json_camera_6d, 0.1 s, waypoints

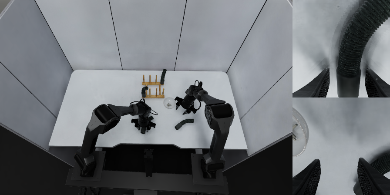R 217 80 1129, -25 52 82, 80 58 -13, 46. L -17 194 1111, -1 62 78, 97 19 -14, 46. Camera 1059, -2 -53 -85
{"right": {"position": [0.217, 0.080, 1.129], "rotation": [0.543, -0.624, 0.562, 0.803, 0.583, -0.127], "gripper": 0.046}, "left": {"position": [-0.017, 0.194, 1.111], "rotation": [0.232, -0.761, 0.606, 0.973, 0.189, -0.135], "gripper": 0.046}}

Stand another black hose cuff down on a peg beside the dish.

{"right": {"position": [0.215, 0.124, 1.098], "rotation": [0.588, -0.346, 0.731, 0.712, 0.650, -0.265], "gripper": 0.046}, "left": {"position": [-0.017, 0.194, 1.111], "rotation": [0.238, -0.765, 0.599, 0.971, 0.189, -0.144], "gripper": 0.046}}
